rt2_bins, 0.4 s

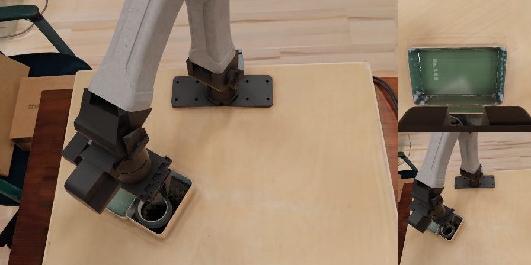R 226 -97 31, -3 -8 -100, -88 47 -1, 8. Camera 446 43 745, -43 -10 -90, -5 99 -9

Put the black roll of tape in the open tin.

0 128 128 127 129 128 127 255
